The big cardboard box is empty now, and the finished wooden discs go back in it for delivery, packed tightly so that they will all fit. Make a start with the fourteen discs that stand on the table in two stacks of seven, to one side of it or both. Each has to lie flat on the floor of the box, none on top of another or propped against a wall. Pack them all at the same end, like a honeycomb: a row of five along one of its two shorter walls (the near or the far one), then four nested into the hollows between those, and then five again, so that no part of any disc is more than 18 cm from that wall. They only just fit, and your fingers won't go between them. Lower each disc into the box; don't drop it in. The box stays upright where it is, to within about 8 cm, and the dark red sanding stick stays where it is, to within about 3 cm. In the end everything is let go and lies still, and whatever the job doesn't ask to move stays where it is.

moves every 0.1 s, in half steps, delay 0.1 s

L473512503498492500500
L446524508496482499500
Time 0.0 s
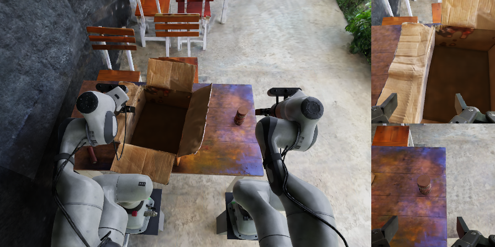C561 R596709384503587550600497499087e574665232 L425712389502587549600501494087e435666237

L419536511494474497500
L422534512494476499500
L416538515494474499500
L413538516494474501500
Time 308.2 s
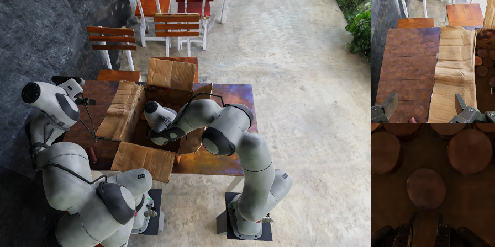C561 R461802402503599510598499479032e538666340 L380712398503587549600500494087e442646263

hold
hold
hold
R499498496
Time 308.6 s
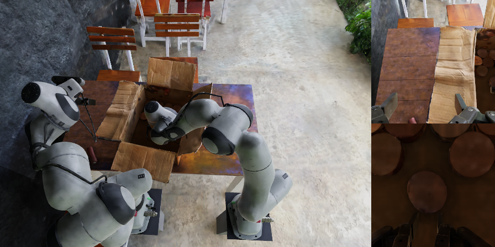C561 R461803403503599510598500480032e538666341 L380712398503587549600500494087e442646263

R501498496
R504500521
R509502547
R513504570
R517506583
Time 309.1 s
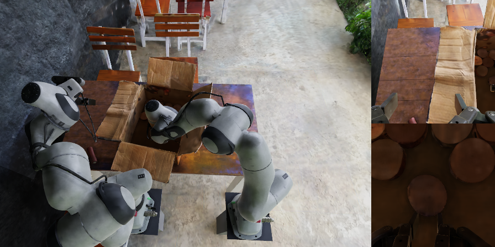C561 R462802408502599511598500481032e539667342 L380712398503587549600500494087e442646263

R515508570
R510508553
R504506531
R501502516
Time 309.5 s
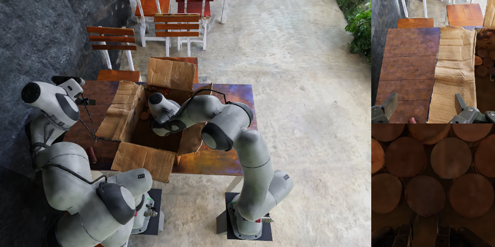C561 R464803419502599512598501481032e539670346 L380712398503587549600500494087e442646263

R499500508
R499500508
R496488489498502500536
R491478470498502500536
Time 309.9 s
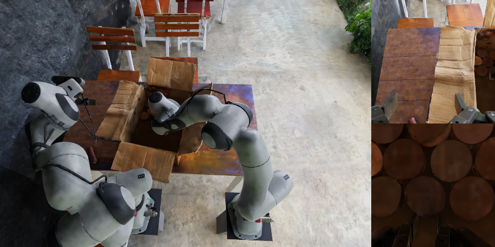C561 R464803419502599511598500481032e539671346 L380712398503587549600500494087e442646263

R492430468502502498539
R492384466504504499525
R502346468507504495515
R513326464507506495500
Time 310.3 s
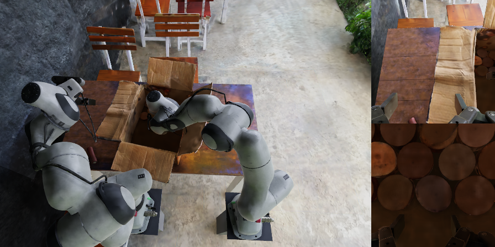C561 R461796418501599514598501483072e540668344 L380712398503587549600500494087e442646263

R520324461509508494508
R520330457509508496505
R520340457507508495508
R520344459507508495500
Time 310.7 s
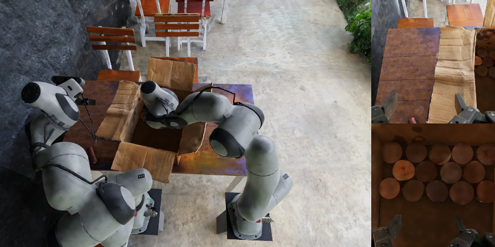C561 R460766418502598521599501484080e546656333 L380712398503587549600500494087e442646263

R520348461507510495507
R517348463507510495505
R514392468505510497500
R511438474502508498500
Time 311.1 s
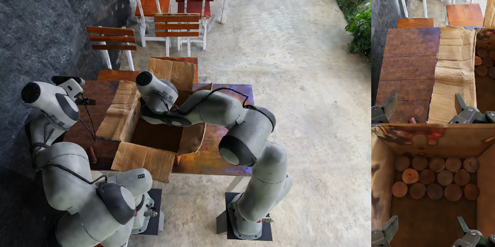C561 R462746415503597525599501483087e550650326 L380712398503587549600500494087e442646263

R508480479500508498500
R508502481498508498500
R510506481496508497500
R507506483496508497500
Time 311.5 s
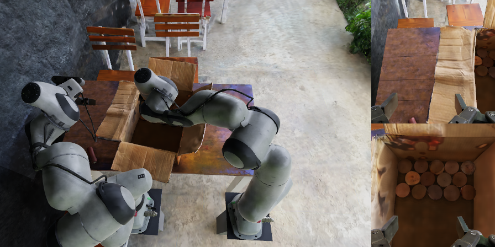C561 R462741414504596526599501483087e552648323 L380712398503587549600500494087e442646263

R505502485498506498500
R502500488
R501498492
R505498497
